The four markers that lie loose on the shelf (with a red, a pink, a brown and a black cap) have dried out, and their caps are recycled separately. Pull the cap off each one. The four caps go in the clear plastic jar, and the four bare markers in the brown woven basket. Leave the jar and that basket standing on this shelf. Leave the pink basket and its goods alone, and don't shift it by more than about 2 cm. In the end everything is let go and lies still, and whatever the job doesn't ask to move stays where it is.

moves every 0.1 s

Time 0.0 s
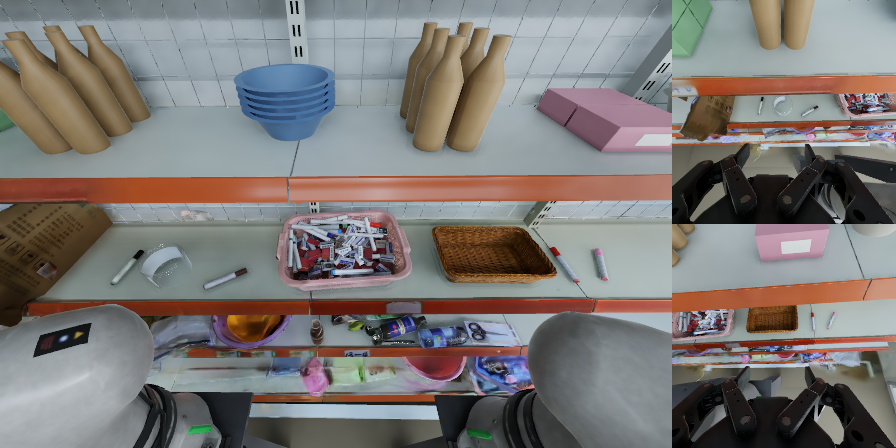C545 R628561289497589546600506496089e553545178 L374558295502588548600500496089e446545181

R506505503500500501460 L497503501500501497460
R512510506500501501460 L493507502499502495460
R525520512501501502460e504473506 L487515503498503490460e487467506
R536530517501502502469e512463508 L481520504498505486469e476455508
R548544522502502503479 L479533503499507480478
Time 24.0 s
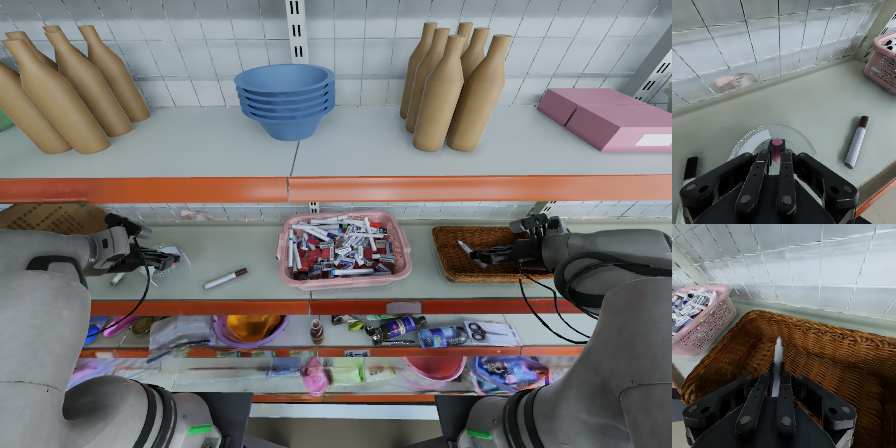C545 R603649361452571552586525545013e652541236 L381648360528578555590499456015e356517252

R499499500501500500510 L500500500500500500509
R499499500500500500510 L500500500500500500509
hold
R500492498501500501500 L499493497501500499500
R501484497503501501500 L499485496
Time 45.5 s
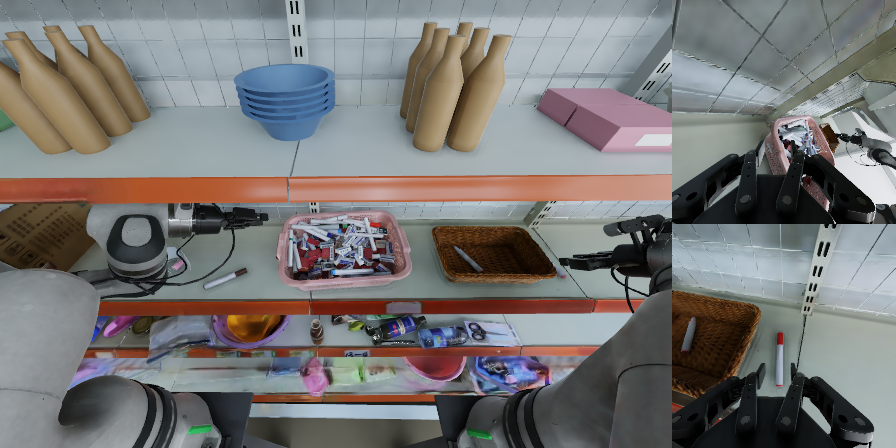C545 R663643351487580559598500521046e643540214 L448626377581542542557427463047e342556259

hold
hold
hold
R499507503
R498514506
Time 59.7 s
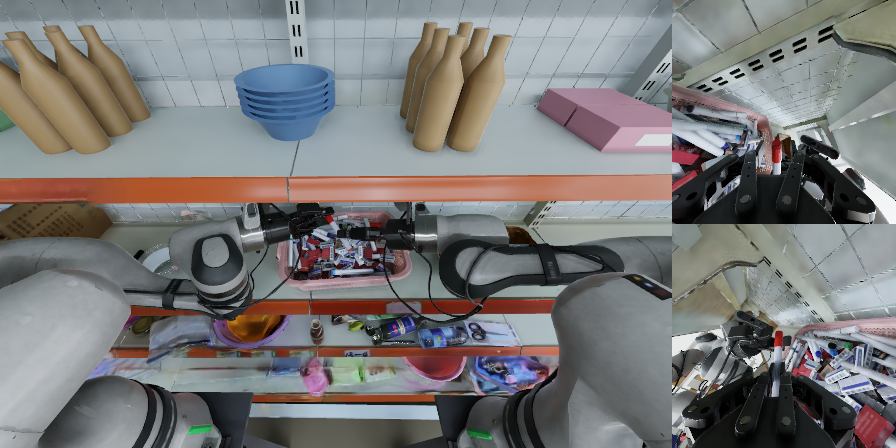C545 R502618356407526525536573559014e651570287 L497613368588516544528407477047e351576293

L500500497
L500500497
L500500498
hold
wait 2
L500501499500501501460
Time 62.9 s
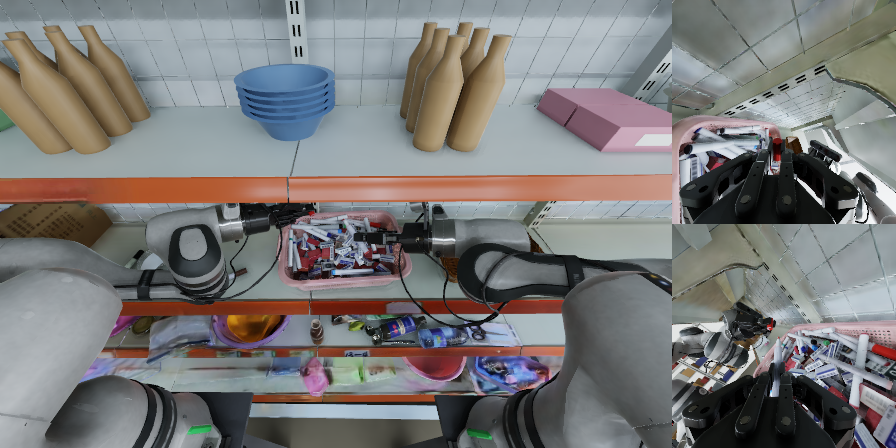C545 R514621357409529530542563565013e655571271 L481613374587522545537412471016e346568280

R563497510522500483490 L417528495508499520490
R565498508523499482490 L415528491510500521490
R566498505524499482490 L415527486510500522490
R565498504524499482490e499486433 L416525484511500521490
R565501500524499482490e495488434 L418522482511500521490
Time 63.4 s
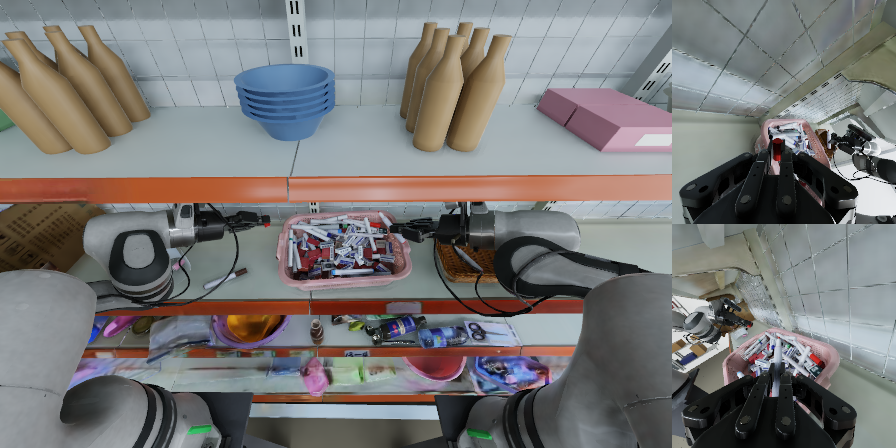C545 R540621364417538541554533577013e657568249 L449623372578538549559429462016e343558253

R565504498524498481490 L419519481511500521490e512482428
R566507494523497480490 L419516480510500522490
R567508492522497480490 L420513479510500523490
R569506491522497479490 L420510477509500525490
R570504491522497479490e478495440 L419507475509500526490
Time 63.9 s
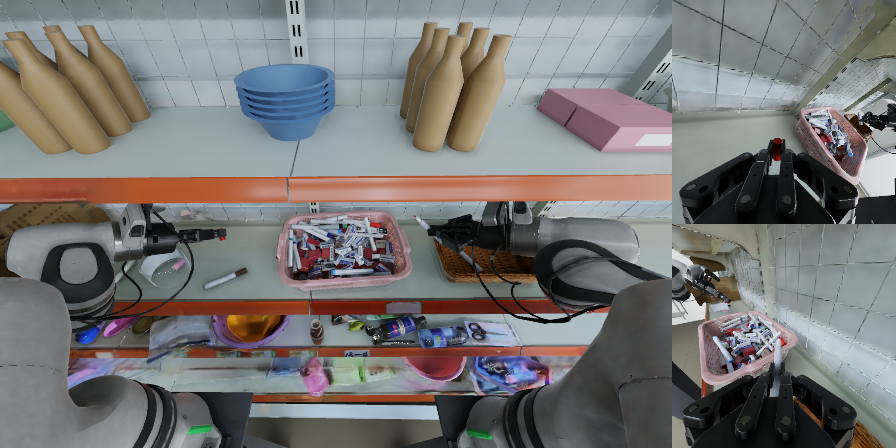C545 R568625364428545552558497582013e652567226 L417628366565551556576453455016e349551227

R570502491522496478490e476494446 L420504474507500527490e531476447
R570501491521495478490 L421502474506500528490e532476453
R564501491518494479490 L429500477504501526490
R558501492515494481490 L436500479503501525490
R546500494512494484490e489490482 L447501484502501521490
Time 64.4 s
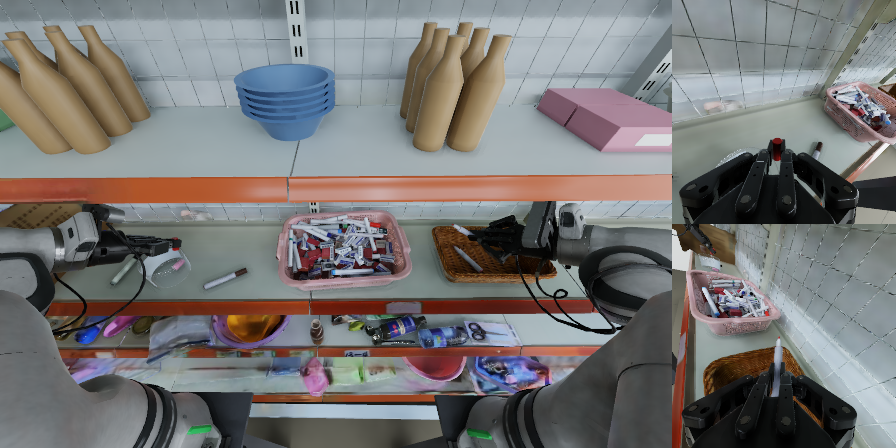C545 R595627362440551561550464579013e644566210 L390628357546564561587482453016e359543211

R537500497510494487490e494489490 L454503487501502519490
R525500498507494490490 L465504491500502515490
R518501496505494492490 L472504494499501512490
R509501495503495495490 L481503497499501508490
R503500494502496497490e500486500 L486502499500500505490e501502498
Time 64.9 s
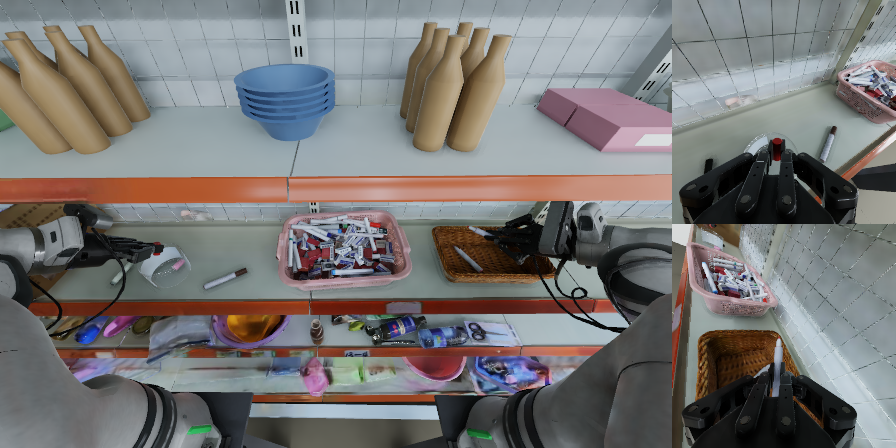C545 R605628362443553563543454578013e643566208 L381628354538570561587494452016e363537210

R499498494501497499490e500486500 L489501500500500503490e500505497
R497498494 L490501501
R497499494 L491501501
R497499495 L491500501
R496499495 L493500502
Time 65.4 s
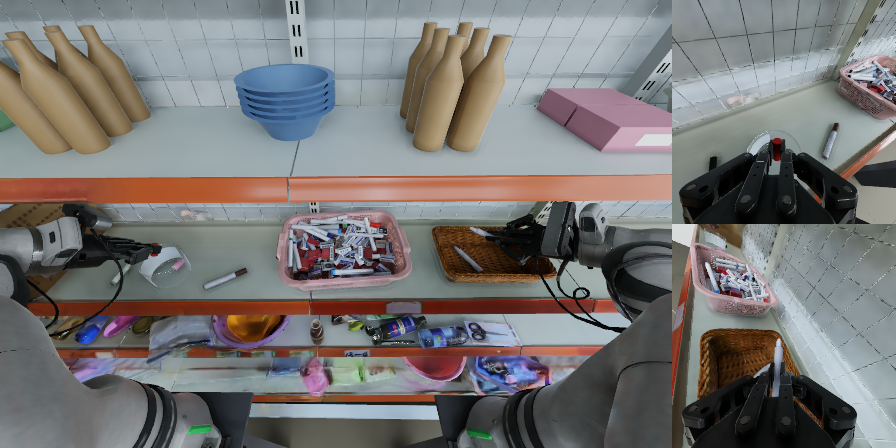C545 R605628362442553562541453578013e643564208 L379629354536571560587497451015e363536210

R496498496 L496499502
R497498498 L499498503
R499499499 L501498503
L501498503
L501498502
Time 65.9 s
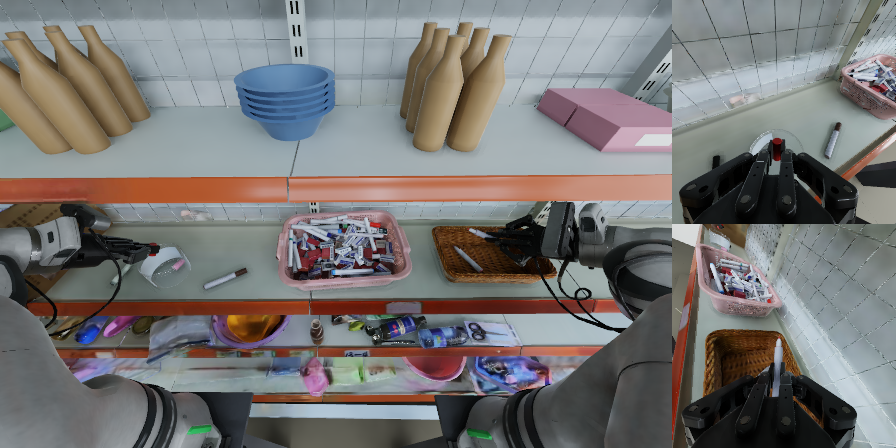C545 R604628361442554561540453579013e643562208 L378629354536571560587497452015e363537209

R501499502
hold
hold
hold
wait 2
R503506502498500500490 L501507501499501501490
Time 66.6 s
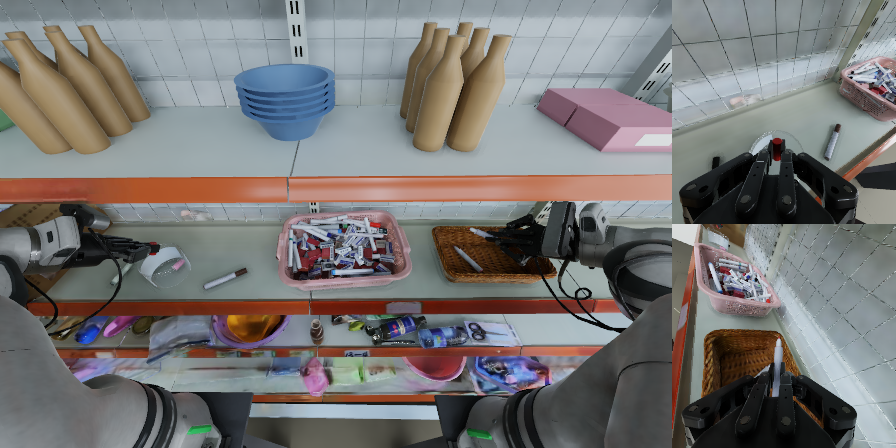C545 R605628361442553562540453578013e643562208 L378629354536571561588496452015e363539209

R507513503496500499490 L502513503499501502490
R514522504493500498490 L503521505498502503490
R518530506490500498490 L503528508497502503490
R521536507487499497490e519483534 L502530511497502504490
R522538507486499497490e520482538 L501531512497501504490
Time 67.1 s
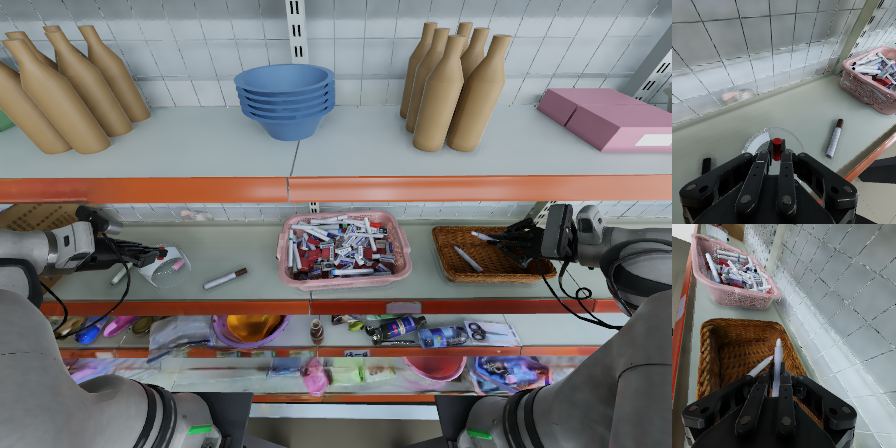C545 R609634362443557559540456581013e646560213 L380636356537573558586496449015e359540214

R522537506485499497490 L499529511497501505490
R522536505485499497490 L497528509497501506490
R519532503486499497490 L495524507497501506490
R518528502488499497490 L494520505498500505490
R514523501490500498490 L494514504498500505490
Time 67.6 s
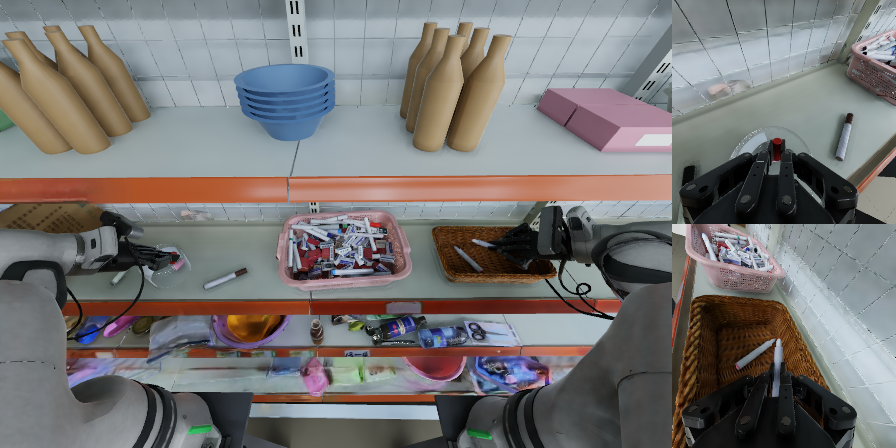C545 R615643364444565552538464586013e651557222 L382645359536576554585497447015e352539225

R512518501491500498490 L493510503499500504490
R509513499493500499490 L493506501500500504490e498487516
R506510499494500499490 L493503501500499504490
R505508498494500499490 L493501500501499503490
R504507498495500499490 L494500500e501487509
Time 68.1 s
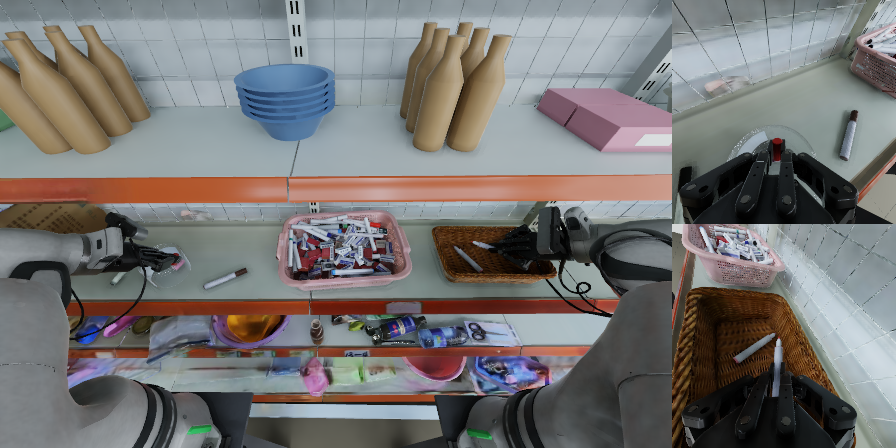C545 R617646365445567549537467587013e652556225 L382647359535577553585498447015e351539228

R504507498495500499490 L495500500
R504506498495500499490 L495499500
R504505499496500499490 L496499500
R503503500 L497499500
R502502500 L498499500
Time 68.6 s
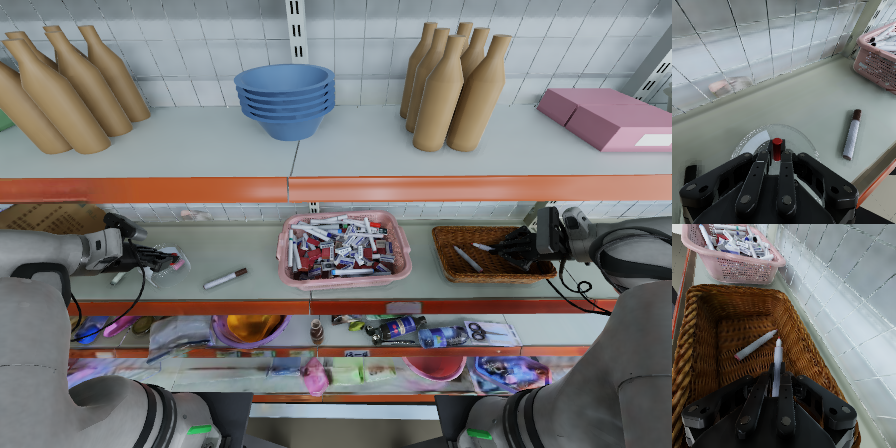C545 R617648364445569546537471588013e652555226 L381647359533577554585500447015e351537230

R501500500
hold
hold
hold
hold
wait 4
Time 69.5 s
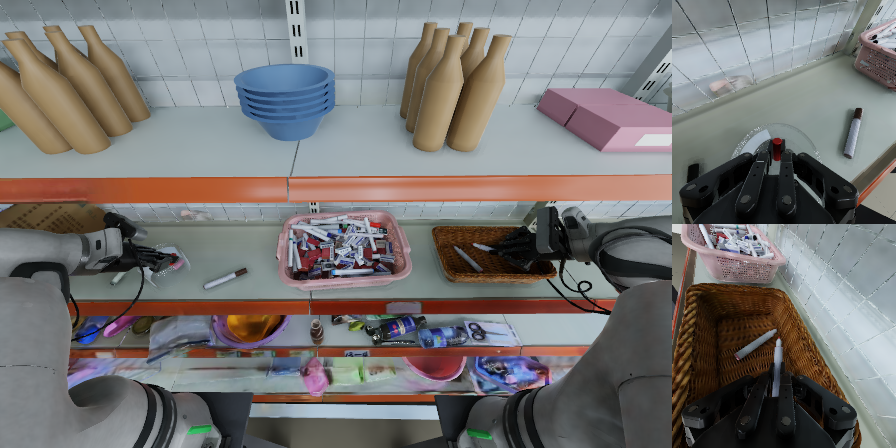C545 R618648364445570546537471588013e652555227 L380647359533578553585500447015e351535231

R500499500500500500514 L502500500500500499514
R499499500500500500510 L501500500500500499509
R499499500500500500510 L501500500500500499509
hold
R500493499503501501500 L499494498501500499500
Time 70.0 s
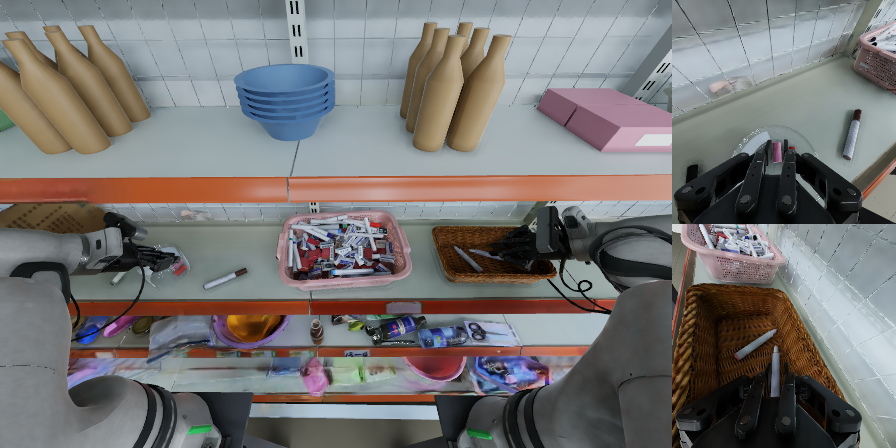C545 R618648365445570546537471588023e652555226 L381647359533578554585500448024e352535230

R501485497505502502500 L499486497502500499500
R500473495510504503500 L500472495505500500500
R498462494514505504500 L501462493507501500500
R486451494519503506500 L515454490510505500500
R476443495523501508500 L528451487512508500500
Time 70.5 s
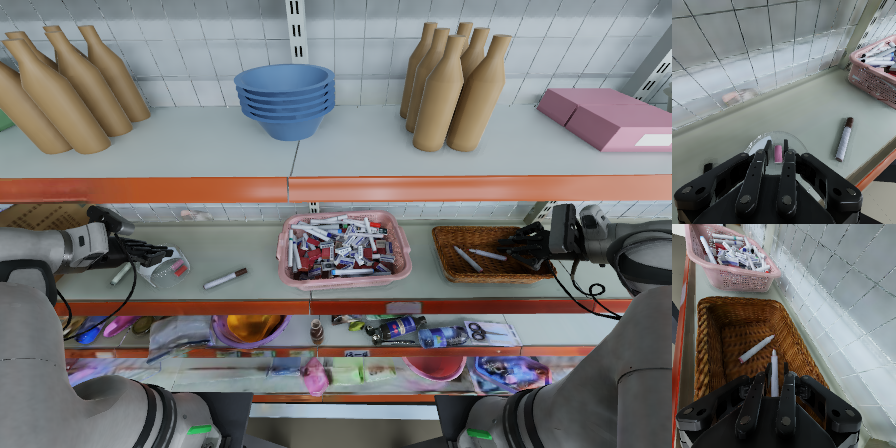C545 R618638362446565554541464584023e648556216 L381636358533573560586503449024e356535221

R466442497525498509500 L550459486512515499500
R460443500525496509500e475533461 L566469486511520499500
R460452502523495508500e481528472 L572494486506524499500
R462460503520495507500 L573514487501526500500e488534500
R470471503516496506500 L563529487497526500500e479530516
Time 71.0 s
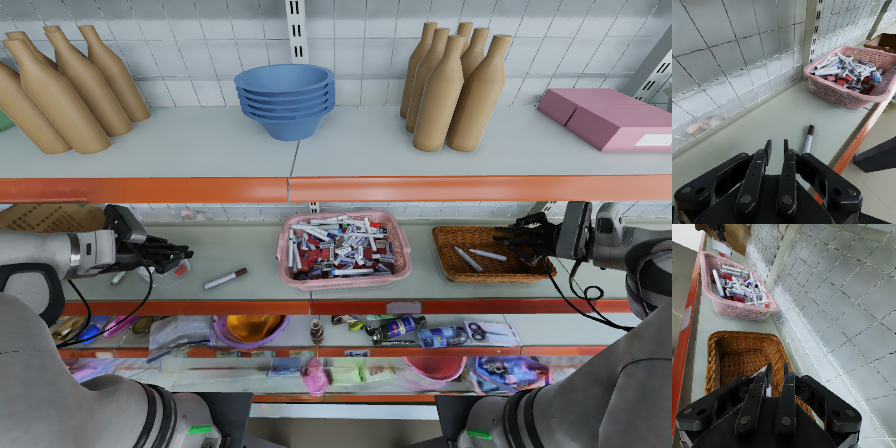C545 R606622359439548563539448576023e640564204 L404631351548568555572506430024e360540211

R477478504513498505500 L554537487496524502500
R485486504510499504500e498502498 L542536490495521503500
R490491504508500504500e501495501 L531535491495518504500
R493496503506500503500 L519528494496514505500e482515524
R495500501503501502500 L511523496497511505500
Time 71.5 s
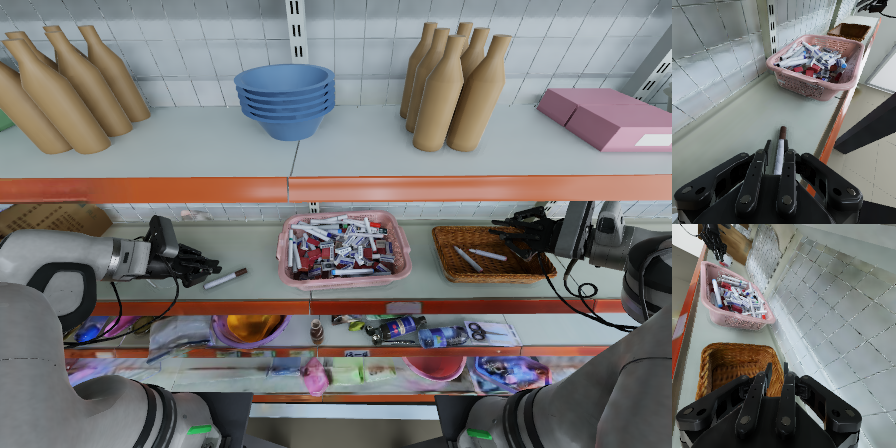C545 R602617360437541566539443573023e639566202 L419641346558571539555501416024e353545220

R496502501 L504516498499507504500
R496503501 L500511499499504503500
R496504500 L498509500500503502500
R497504500 L497508501500503502500
R498502500 L497507501500503502500
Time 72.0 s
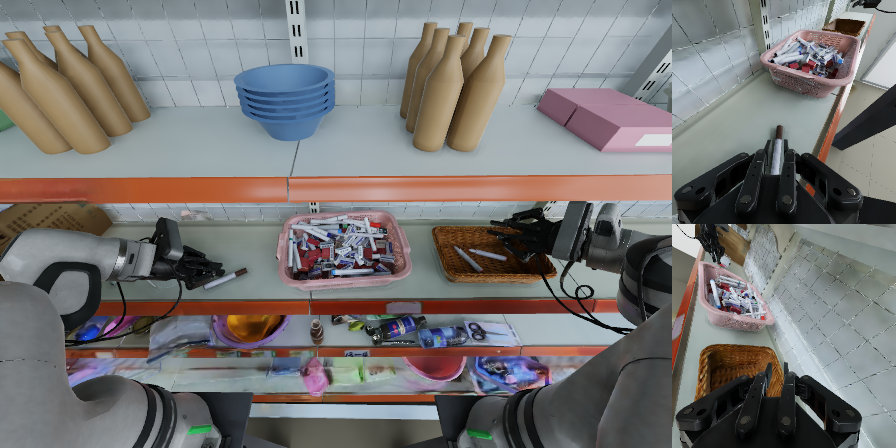C545 R601618360437539567540443571023e639564203 L420643346559572536552500415024e352546222

R500501501 L498507501500503503500
L498505502501502502500
L499503502
L500502501
hold
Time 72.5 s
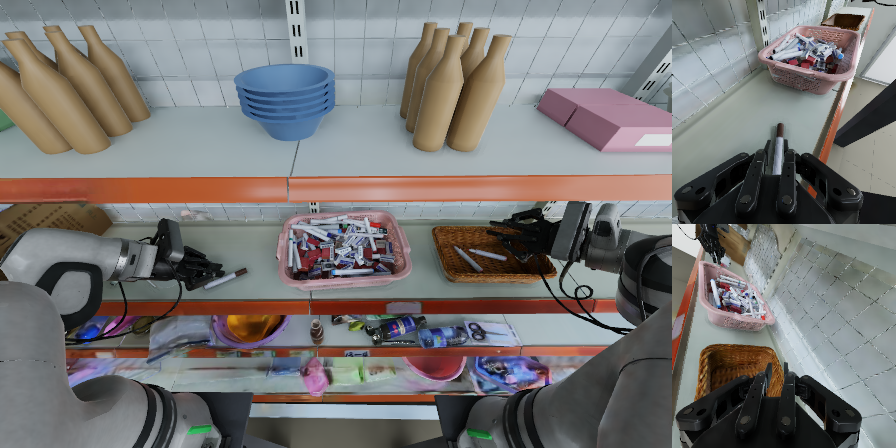C545 R601618360437539567540443571023e639563203 L420645346559573536550502414024e352548222

hold
hold
hold
hold
L505504502499500501522
L510509505498501502522
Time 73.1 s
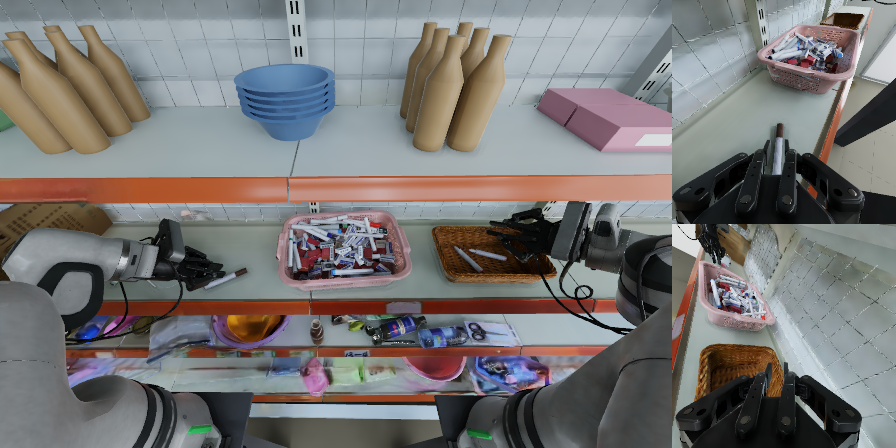C545 R601618360437539567540443571023e639563203 L421645346558573535550502413031e351549223

L517514510497501502520
L521517515497501502511
L522517518498501502500
L521517519498500502500
L518514518
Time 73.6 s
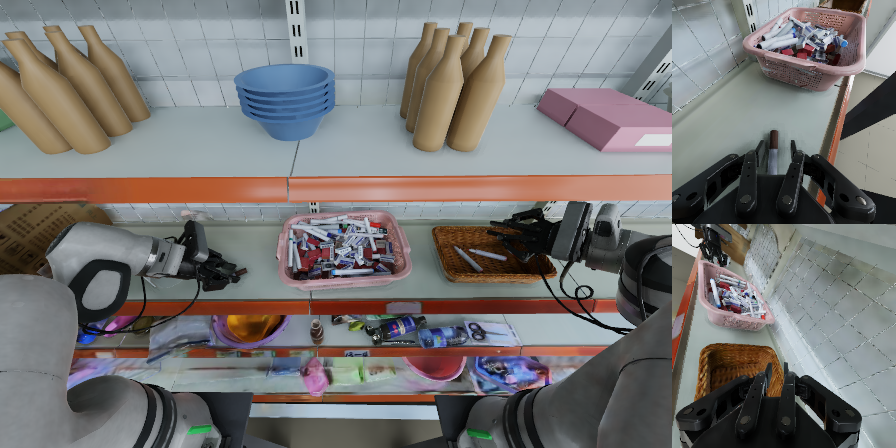C545 R602618360437539567540443571023e639563203 L428653349556577529546500411047e345551237

L514511517500499500500e491513530
L510507514
L506503512501498499500
L503501508501497499500
L500500505500497499500
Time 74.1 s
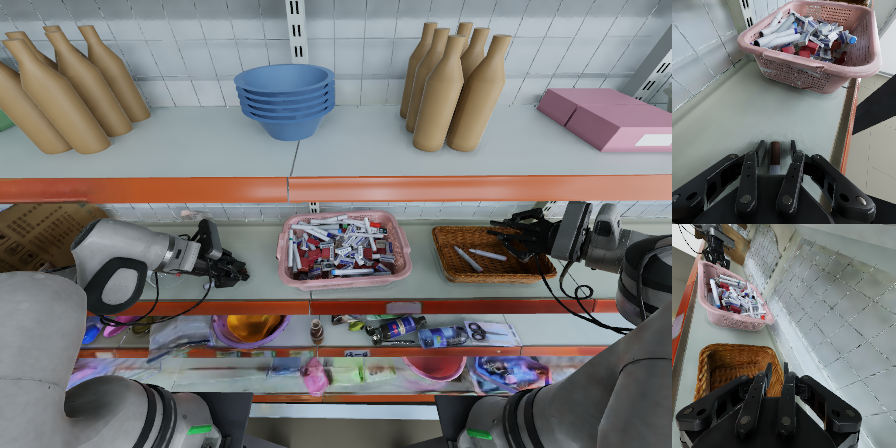C545 R602618360437539567540443571023e639564203 L432655352556578528545500411047e343554245

L499500503
L498500503
L498500502
L498500502
L498501502
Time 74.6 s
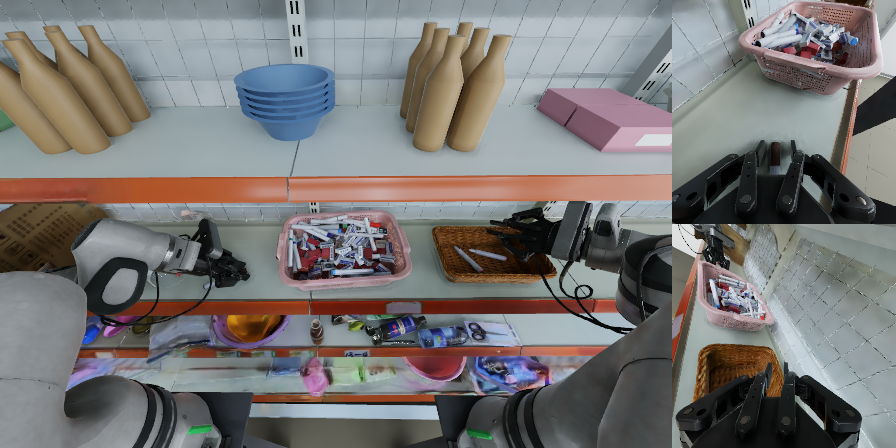C545 R602618361437539567541443571023e639564203 L433655352556578528546499411047e343554245

L498501502
L498501502
hold
hold
hold
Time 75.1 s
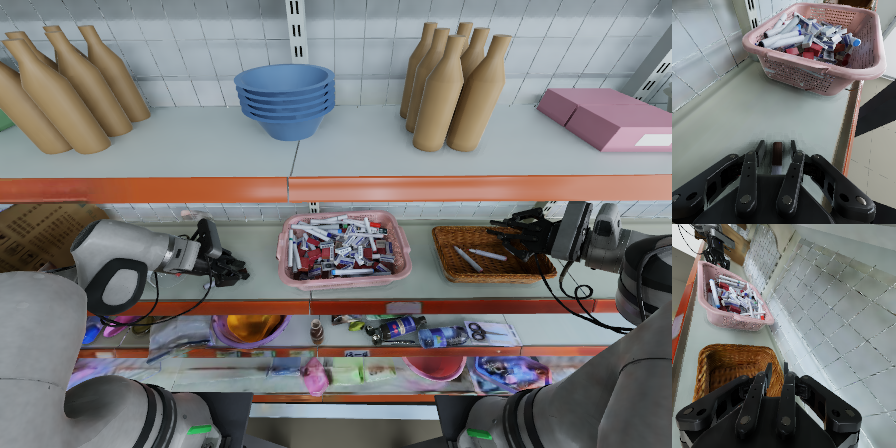C545 R601618360437539567540443571023e639564203 L432655353556577529547500412047e343554245

hold
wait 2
L500501499500500500460
L500502499500500500460
L500502498499500500460
L500503497499501501466
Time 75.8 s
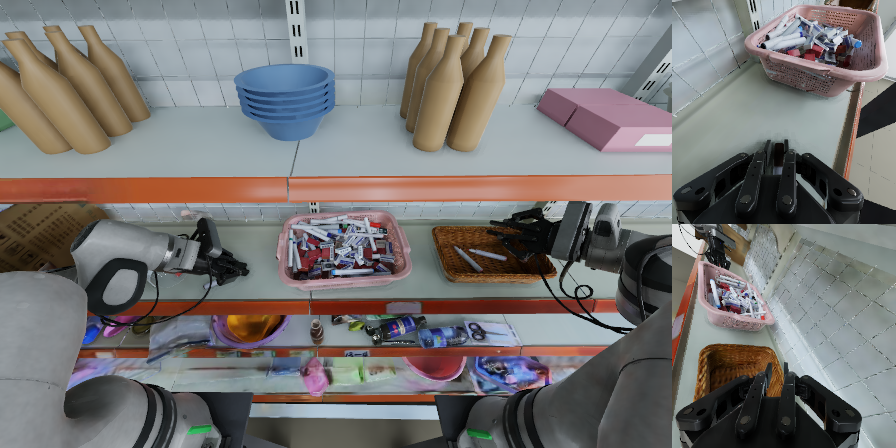C545 R601618360437539567540443571023e639564203 L432655354556577530547500412021e343554245

L500504497499501501475
L499504497499501501484
L499504497499501501486
L499504497499501501485
L499504497499501501486
L499504497
L499504497
L499504497
L499504497
L499504497
L499504497
L499504497
L499504497
L499504497
L499504497
R492500500502497499522 L499498496499501500490
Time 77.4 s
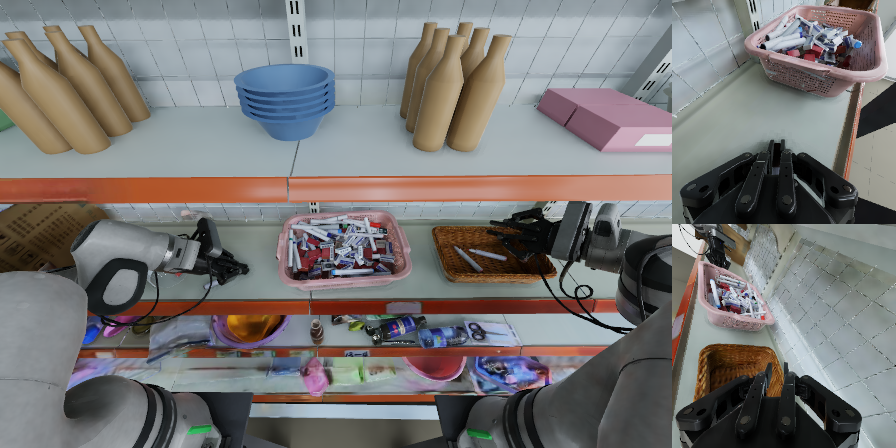C545 R601618360437539567540443571024e639564203 L432655354556577530547500412015e343554245

R485501500503495499522 L498492496499500499490
R474501500504492498520 L498483496500500497490
R466502501506490497511e510501513 L498474496500499495490
R455503501508488496500e513501518 L503467497499498490490
R448504500509486496500 L510463498498497486490
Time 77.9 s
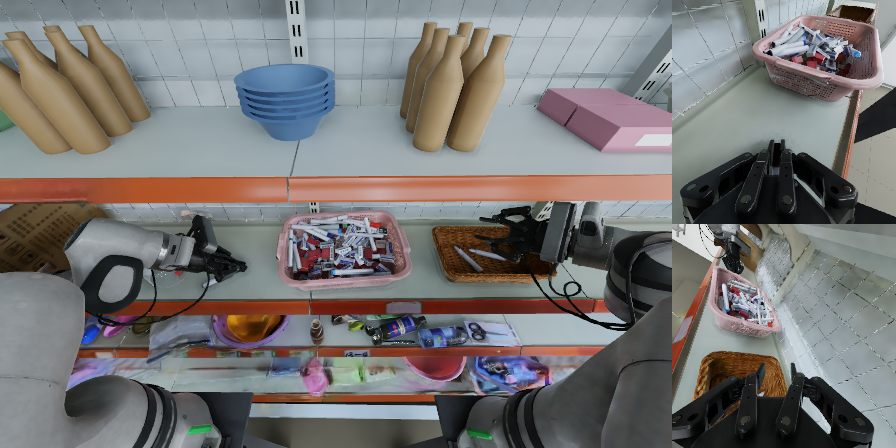C545 R591618360430538561530438573046e642565207 L431652354559574531550496414015e344554243

R440504498510485495500 L522460499494495482490
R436503496512484495500 L531456502492494478490
R431502494513483495500 L541451506490492475490e501529485
R428500493515483495500e518506533 L546447508488491473490
R427497491515483496500e518505537 L551444509486490472490
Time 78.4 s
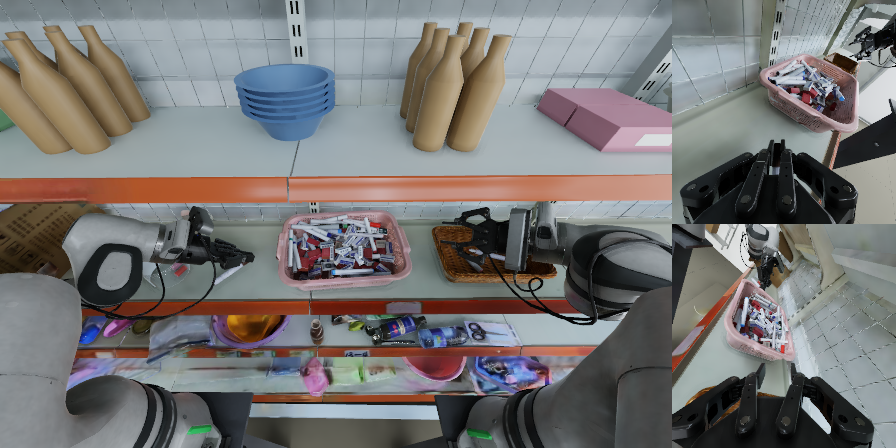C545 R566619358419535547509428569046e648568217 L441641356573562529556472422015e344559241

R427496489515483496500 L553443508484490472490
R427496486515483496500 L557445506482490472490e497518516
R427495484516483496500 L561446505481490473490e496511527
R427495482516482497500 L565451504480490475490
R428495480516481498500 L568456501478491477490
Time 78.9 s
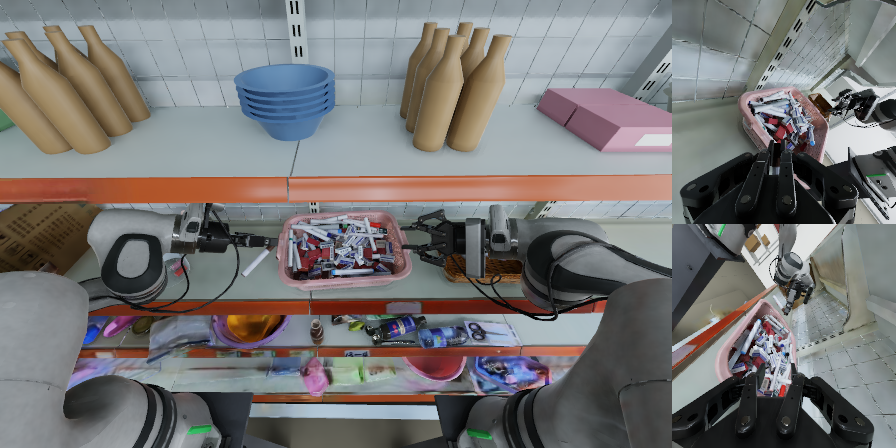C545 R539618351411533531488417555046e654570234 L461627358585545527551437441015e343566250

R430495476516481499500 L570464497477492478490
R432494474516480499500e507503561 L570469493476492478490
R437493471516480500500e504502557 L568474490476491479490
R442492469515481500500 L565476488476491479490e509505562
R452491470514483501500 L557478488479492481490
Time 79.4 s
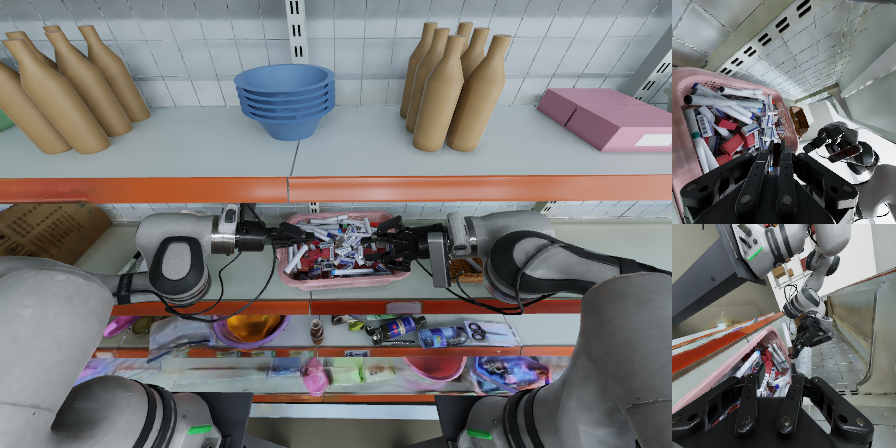C545 R516616341406531512475410536046e657572254 L485621355591533524539414467015e343567272

R459489472513484501500 L549479488481493482490
R469488476512487502500 L539480490484493485490
R476488479510489502500 L531480492487494486490
R483490483508492501500e499501512 L522481494490495489490
R488492487506494501500e499499509 L515482497493495491490
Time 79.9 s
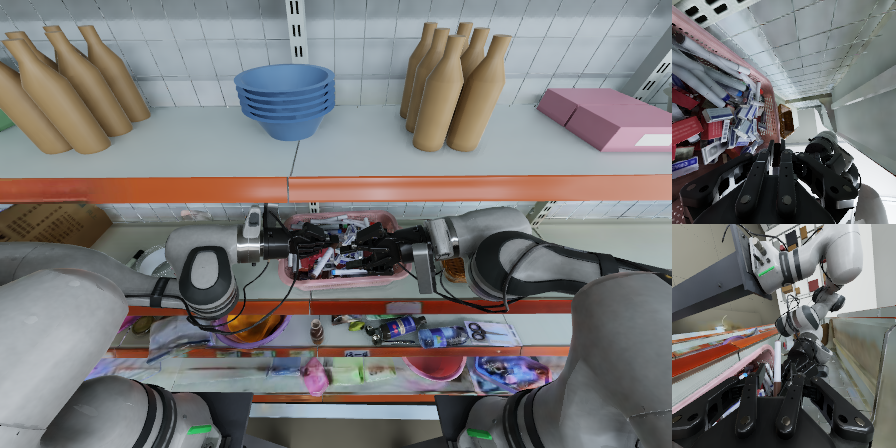C545 R503613332404529499471406520046e656575264 L501619350595524522527405487015e349570289

R493494491505496500500 L507483500496496493490
R496496494503497500500 L503484501498496495490
R498497495 L500484501499497496490
R498498496 L500485501500497497490
R499498496 L500485501500498497490
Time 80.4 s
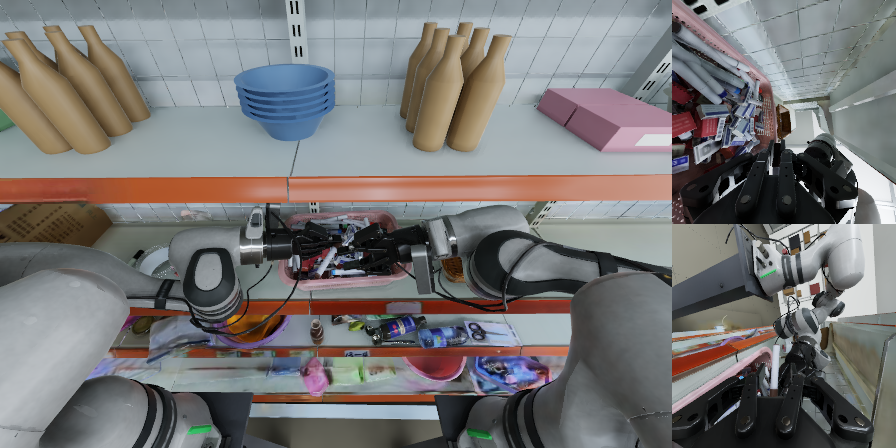C545 R502612331404529497471406516046e656575265 L503619350595522524524403492015e350572291

R499498497 L500485500500498497490
R499498497 L500486500501498497490
R499498497 L499488501
R499499498 L499492501
L498496501
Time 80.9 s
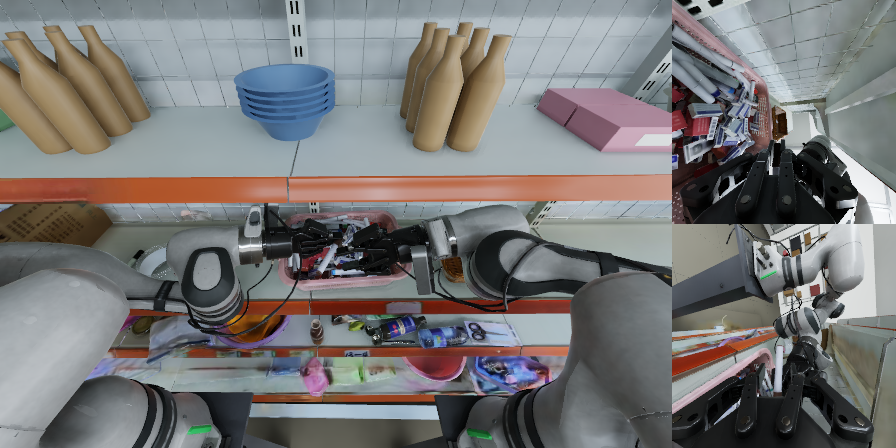C545 R501612330404529497471406515046e656575265 L503615350595519525522403492015e349572291

L498498501
hold
hold
hold
L501502499
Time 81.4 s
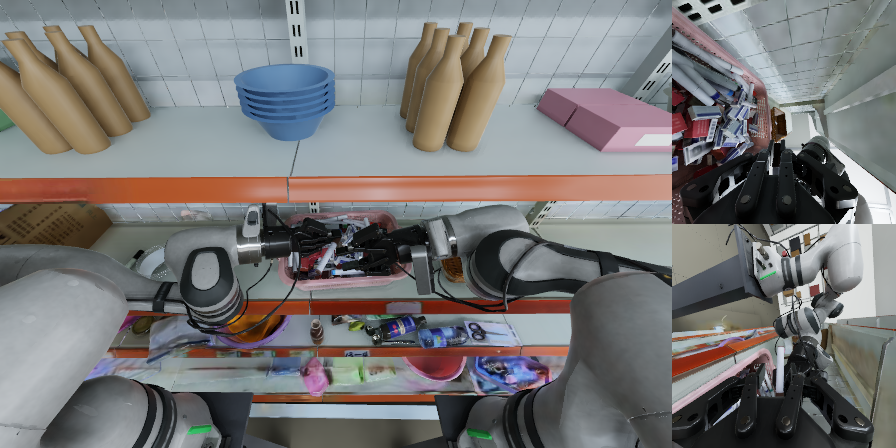C545 R501611330404529496471405515046e656575265 L502614350595518526521403492015e349572290

L501502499
L501502499
L501502499
L501502499
L501502499
L501502499
L501502499
L501502499
R493501500 L501502499
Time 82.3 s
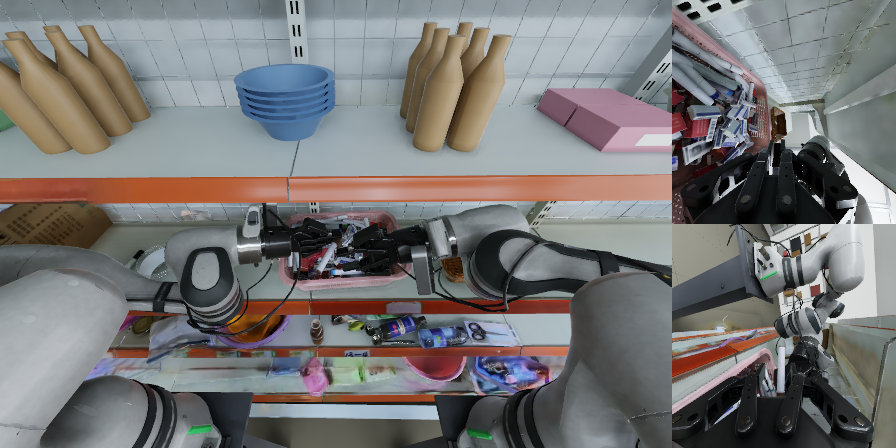C545 R501612330405529496470406515046e656574266 L502614350595518526521403492015e349572290

R486503499500500501500 L501502500
R478505498500499501500 L500502500
R473508498500499501500
R474511500499499501500 L500502501
R477512501 L500502501
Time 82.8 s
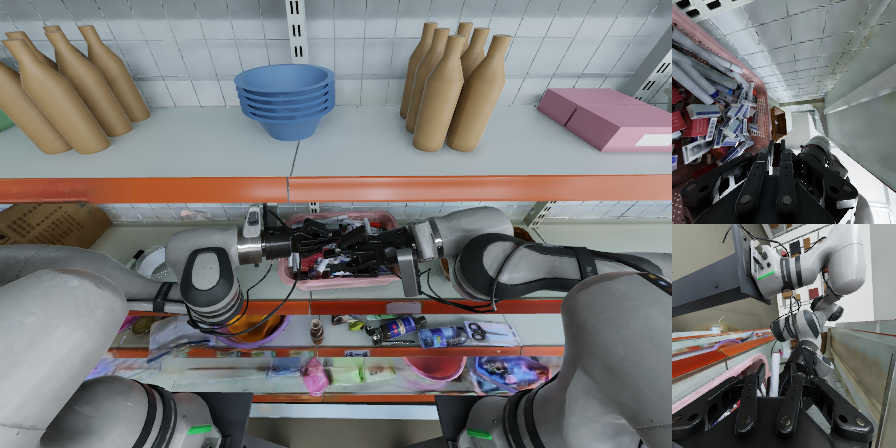C545 R493612329404527494472405513046e654574277 L503615350595519526521403492015e349572290

R483511503
R488509503499501501500
R494508503
R497506504e497505505
R499504504e498505502
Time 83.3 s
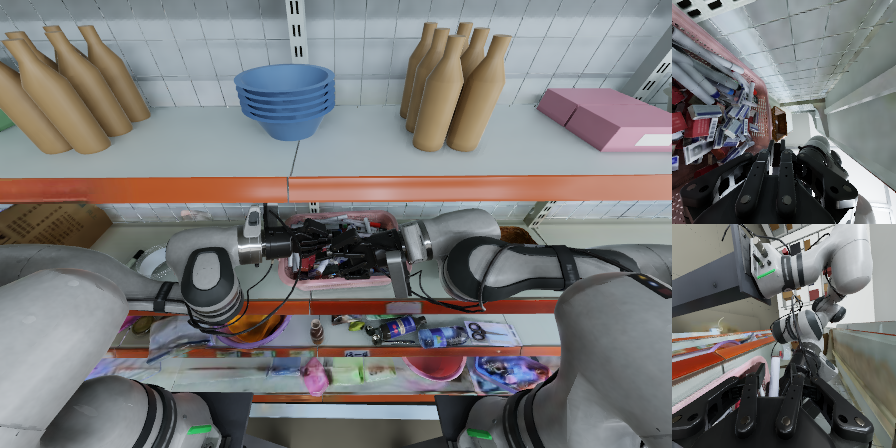C545 R490614329404527493472405513046e652574283 L503615350595519526522403492015e349572290

R498503503
R499504502
R499505502
R500504501
R499502501
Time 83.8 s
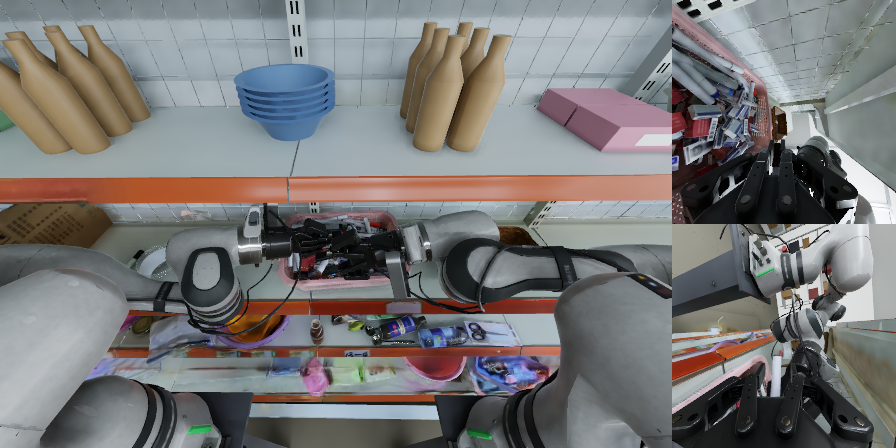C545 R490615329404527494472405514046e651574284 L503615350595519526522403492015e349572290

hold
hold
hold
hold
hold
R499499501500500500460
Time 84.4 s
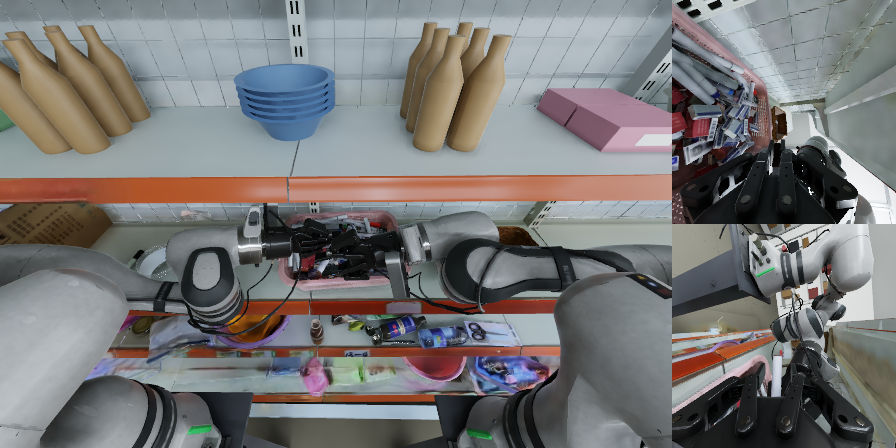C545 R490615329404527494472405514046e651574284 L503615350595519526522403492015e349572290

R499499501500500500460
R499499501500500500460
R500499501500500500466
R500499500500500500476
R500499500500500500485
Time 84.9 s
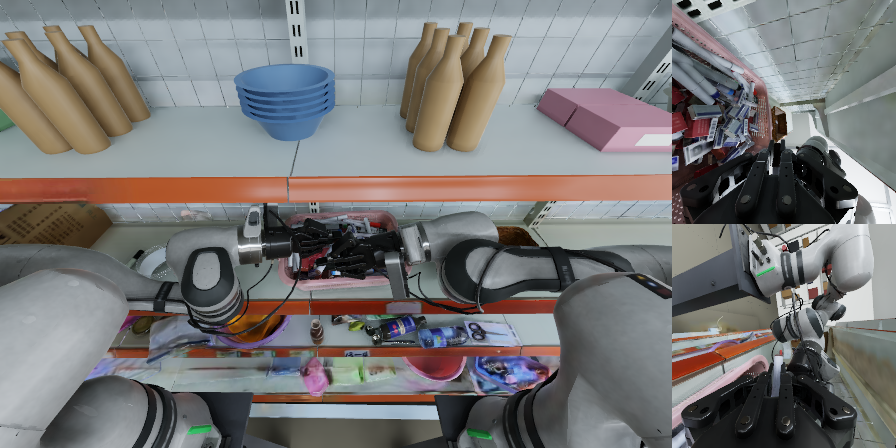C545 R489615329404527494473405514014e651575284 L503615350595519526522403492015e349572290

R500499500500500500485
R500498500500500500485
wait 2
R498498496 L502499504
R497498492 L503499508
R494498487 L505500513
R492499482 L508500518
